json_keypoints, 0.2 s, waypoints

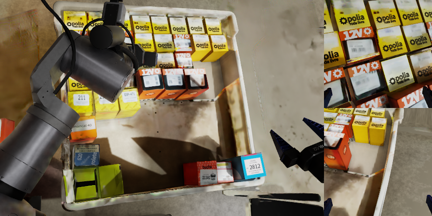R 248 -322 239, 79 21 -57, 27 -96 2, 103. L 451 57 152, 49 -39 -78, -17 -92 35, 103. Camera 139 210 845, 23 -31 -92, -7 -95 31
{"right": {"points": [152.6, -347.6, 307.6, 230.6, -262.9, 237.4, 264.5, -381.5, 240.3]}, "left": {"points": [392.1, 103.8, 245.9, 440.6, 0.6, 173.8, 461.9, 114.3, 130.9]}}

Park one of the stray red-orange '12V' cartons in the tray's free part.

{"left": {"points": [391.6, 68.0, 236.2, 438.1, -29.2, 155.0, 455.6, 87.5, 119.0]}}
